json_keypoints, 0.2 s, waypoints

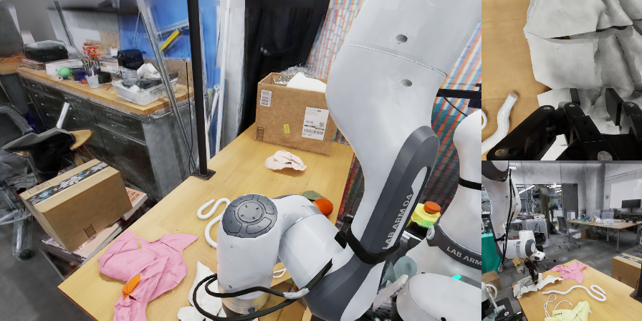R 355 343 47, 0 0 -100, 2 100 0, 33. Camera 260 536 609, 41 -73 -55, -86 -51 3
{"arm": {"points": [354.7, 342.9, 167.2, 354.4, 316.4, 47.2, 355.5, 369.4, 47.2]}}

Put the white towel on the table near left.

{"arm": {"points": [354.2, 342.9, 169.1, 353.5, 296.4, 49.0, 355.5, 390.2, 49.2]}}
